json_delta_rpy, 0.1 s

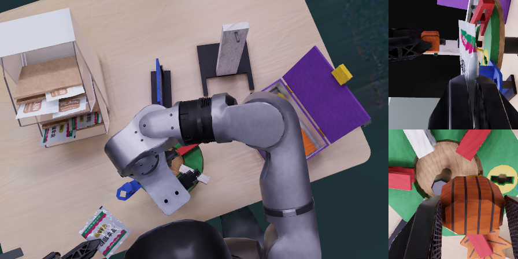R 197 2 184, -9 -10 -99, -29 95 -7, 31. L 112 148 146, 27 -96 -6, -7 4 -100, 2. Camera 93 -26 968, 19 -7 -98, -34 -94 0

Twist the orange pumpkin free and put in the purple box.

{"right": {"position": {"x": -2.1, "y": -13.7, "z": 2.9}, "rotation": {"roll": -2.0, "pitch": 0.2, "yaw": -0.5}, "grip": 0.18}, "left": {"grip": 0.00}}
